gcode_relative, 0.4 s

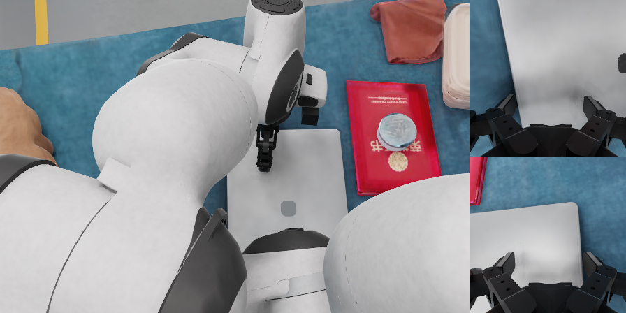R 253 -122 27, 14 -48 -86, -97 13 -23, 85. L 487 -97 19, -25 3 -97, -93 26 25, 85. Camera 148 17 905, 35 -6 -94, -16 -99 0

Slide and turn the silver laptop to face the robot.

T1 G91 G1 X13.5 Y-2.1 Z2.6 A1.9 B0.9 C5.9 S85.0
T2 G91 G1 X-2.5 Y23.0 Z5.0 A0.5 B0.0 C6.2 S85.0
